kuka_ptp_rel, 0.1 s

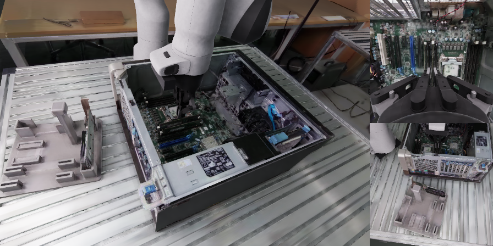R joints -37 -34 83 -164 62 141 -1, 281 172 98, 0 0 -100, -82 -57 0, 7. Camera 669 199 492, -66 -1 -75, -19 97 15

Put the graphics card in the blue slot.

PTP_REL {A1 -0.33, A2 -2.90, A3 -1.84, A4 0.28, A5 -1.15, A6 -3.33, A7 3.71}
GRIP(6.9)
